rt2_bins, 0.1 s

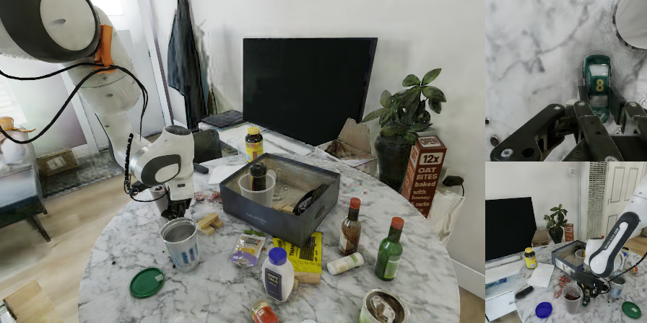R 515 224 17, -6 22 -97, 97 26 0, 26. Camera 156 -416 590, 65 59 -47, 64 -76 -7

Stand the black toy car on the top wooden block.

0 128 128 130 128 128 128 255
